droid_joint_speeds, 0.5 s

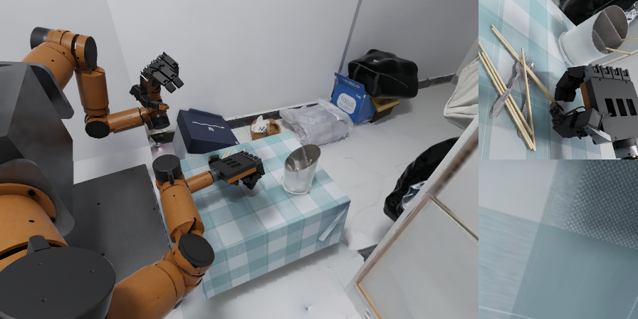R joints 148 -103 17 57 143 79 74, 524 -69 13, 11 -10 -99, -90 41 -14, 25, tips -96 -80 142, -87 -103 146, -63 -119 143, -37 -90 43, -19 -109 35. L joints -81 -101 -108 108 -142 -78 -60, 340 167 305, 29 -82 -50, 59 -26 77, 84, tips -95 67 155, -127 154 152, -103 174 151, -37 90 43, -19 109 35. Camera 223 -673 794, 30 65 -70, 91 -42 0

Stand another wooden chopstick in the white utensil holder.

[0.02, -0.02, 0.00, -0.06, 0.01, -0.05, 0.02, 0.84, 0.000, 0.000, 0.000, 0.000, 0.000, 0.000, 0.000, 0.000, 0.000, 0.000, 0.000, 0.000, 0.000, 0.000, 0.000, 0.00, 0.00, 0.00, 0.00, 0.00, 0.00, 0.00, 0.44, 0.000, 0.000, 0.000, 0.000, 0.000, 0.000, 0.000, 0.000, 0.000, 0.000, 0.000, 0.000, 0.000, 0.000, 0.000]
